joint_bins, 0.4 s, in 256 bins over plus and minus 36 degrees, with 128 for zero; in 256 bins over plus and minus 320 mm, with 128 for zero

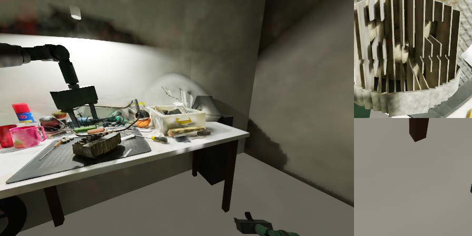R joints 108 -78 -86 -81 14 53 -5, 685 -410 -473, 74 -2 -67, -2 -100 1, 86. L joints -57 66 60 -48 34 -97 100, 670 424 157, 17 -5 -98, 95 -25 17, 86. Torso joints 272. Base. Camera 118 -1 301, 97 0 -23, 0 -100 0

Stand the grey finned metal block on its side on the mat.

128 128 128 128 128 128 128 254 128 128 128 128 128 128 128 254 128 133 129 123
